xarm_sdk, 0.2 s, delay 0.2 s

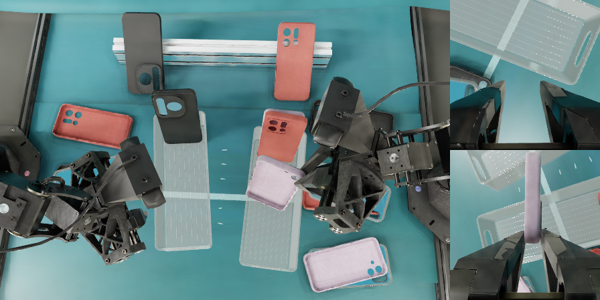R -35 -128 241, 0 61 -79, 91 -33 -25, 12. L -70 120 173, 18 -33 -93, -89 -45 -1, 28. Camera -158 -31 790, 28 3 -96, 4 -100 -2
right.set_servo_cartesian([-34.9, -127.9, 240.7, -162.7, -33.7, 60.3])
right.set_gripper_position(141)
left.set_servo_cartesian([-70.1, 120.2, 172.9, -179.6, -22.2, -63.2])
left.set_gripper_position(350)

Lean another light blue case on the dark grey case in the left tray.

right.set_servo_cartesian([-0.5, -138.4, 226.8, -171.4, -34.1, 73.5])
right.set_gripper_position(0)
left.set_servo_cartesian([-48.4, 167.2, 126.7, -178.8, -10.0, -69.0])
left.set_gripper_position(361)
